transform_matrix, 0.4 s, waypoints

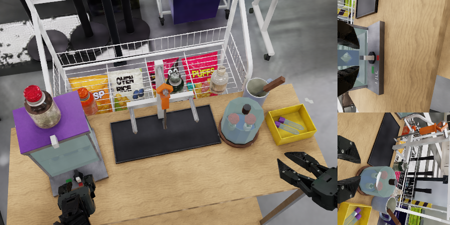R 412 -274 260, 79 38 -49, 43 -90 0, 26. L 484 291 139, 69 14 -71, -20 98 0, 35. Camera 152 77 1088, 47 -8 -88, -17 -99 0
right matrix: 0.445 0.431 0.785 0.412 0.208 -0.902 0.378 -0.274 0.871 -0.005 -0.491 0.260; gripper: 0.026
left matrix: -0.699 -0.204 0.685 0.484 -0.145 0.979 0.144 0.291 -0.700 0.001 -0.714 0.139; gripper: 0.035

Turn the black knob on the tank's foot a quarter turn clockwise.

right matrix: 0.445 0.431 0.785 0.411 0.209 -0.902 0.378 -0.274 0.871 -0.004 -0.492 0.259
left matrix: -0.705 -0.197 0.681 0.512 -0.141 0.980 0.137 0.298 -0.695 0.001 -0.719 0.107; gripper: 0.034
